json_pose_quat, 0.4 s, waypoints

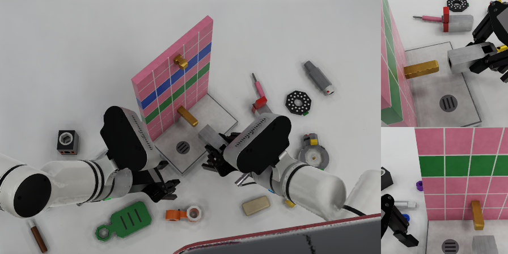R 349 -35 60, 57 41 -71, 58 -82 0, 24. L 313 64 49, 19 -52 -83, -92 -38 3, 33. Camera 100 55 831, 35 -6 -93, -16 -99 0
{"right": {"position": [0.349, -0.035, 0.060], "rotation": [0.115, -0.881, -0.281, -0.363], "gripper": 0.024}, "left": {"position": [0.313, 0.064, 0.049], "rotation": [0.173, 0.798, -0.529, 0.232], "gripper": 0.033}}

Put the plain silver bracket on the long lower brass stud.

{"right": {"position": [0.353, -0.030, 0.061], "rotation": [0.116, -0.881, -0.280, -0.363], "gripper": 0.000}, "left": {"rotation": [0.173, 0.798, -0.528, 0.232]}}
